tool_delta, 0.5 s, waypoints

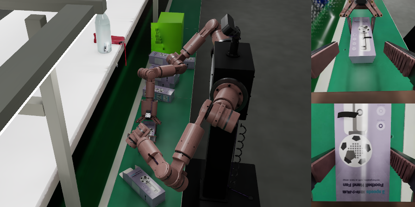R -43 1234 1509, -5 93 -37, -99 -1 12, 77. L -60 1154 1383, 12 57 81, 99 0 -15, 80. Camera 1291, 0 56 83, 100 0 0

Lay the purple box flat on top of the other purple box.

R502500494500500501496 L500500500500500500501
